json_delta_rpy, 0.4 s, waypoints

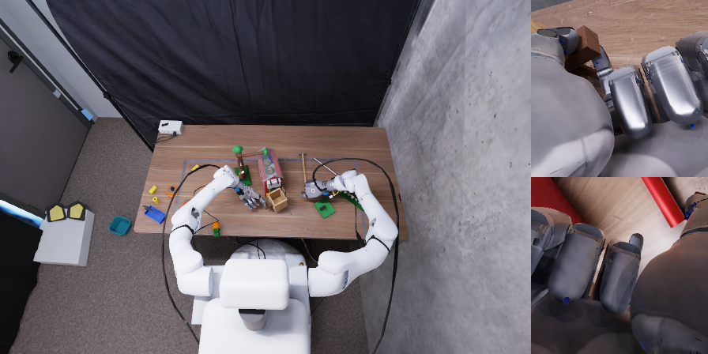R 525 -245 52, 53 7 -84, 1 -100 -7, 51, tips -62 -132 236, -59 -194 236, -28 -145 135, -6 -146 132, 13 -153 122. L 421 -10 88, -78 -63 -4, 0 6 -100, 14, tips -65 156 214, -67 179 216, -37 152 123, -16 154 122, 3 162 113. Camera -103 -32 1455, 46 2 -89, 1 -100 -2

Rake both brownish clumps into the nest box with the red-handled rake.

{"right": {"position": {"x": 0.3, "y": -0.3, "z": 0.1}, "rotation": {"roll": 0.0, "pitch": 0.0, "yaw": -0.1}, "grip": 0.56, "thumb": {"thumb_x": 0.1, "thumb_y": -0.2, "thumb_z": 0.0}, "index": {"index_x": 0.2, "index_y": 0.5, "index_z": 0.0}}, "left": {"position": {"x": 4.0, "y": -1.2, "z": -5.0}, "rotation": {"roll": 0.6, "pitch": 0.4, "yaw": 0.0}, "grip": 0.00, "index": {"index_x": 0.2, "index_y": -0.4, "index_z": -0.2}}}
